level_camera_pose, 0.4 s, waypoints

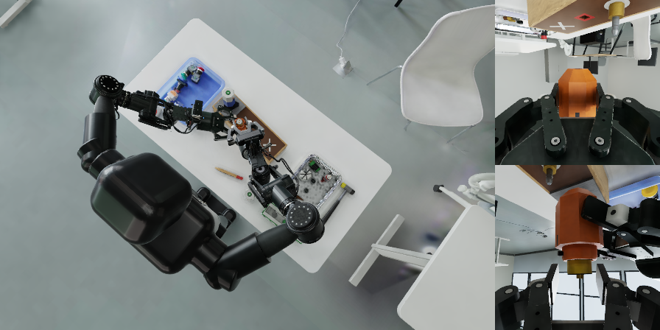R -24 1067 357, -26 50 82, -95 -1 -30, 42. L -29 1128 359, 97 24 -8, 8 0 100, 49. Camera 1316, 0 98 18, 100 0 0
R494767339474550582405499470042 L493782340597524492508500600049

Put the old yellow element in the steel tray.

R494767339474550583405499470000 L493782340597524492508500600006
